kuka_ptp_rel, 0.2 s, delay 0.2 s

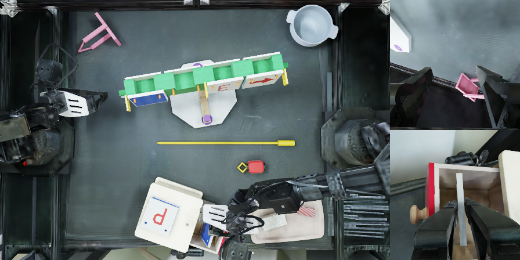R joints 19 11 27 69 27 -116, -246 -46 97, -61 41 -68, 30 91 28, 7. L joints 19 -42 70 37 32 -94, 135 280 102, 46 -41 -78, 16 91 -38, 62. Camera 4 -9 862, 4 1 -100, 0 -100 -1

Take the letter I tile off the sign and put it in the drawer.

R: PTP_REL {A1 -0.04, A2 0.07, A3 0.00, A4 0.07, A5 0.00, A6 -0.12}
R: GRIP(0.0)
